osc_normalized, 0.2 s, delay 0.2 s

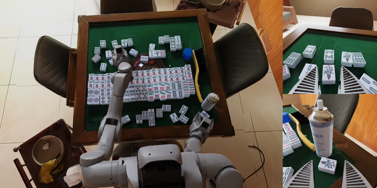R 285 -327 65, 63 -47 -62, -60 -80 0, 72. L 778 163 60, 80 18 -58, 22 -98 0, 54. Camera -36 54 1284, 38 -2 -93, -7 -100 -1

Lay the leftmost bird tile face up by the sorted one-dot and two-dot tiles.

[0.000, 0.000, 0.000, 0.000, 0.000, 0.000, -0.19, 0.005, 0.005, -0.028, 0.000, 0.000, 0.005, 0.09]
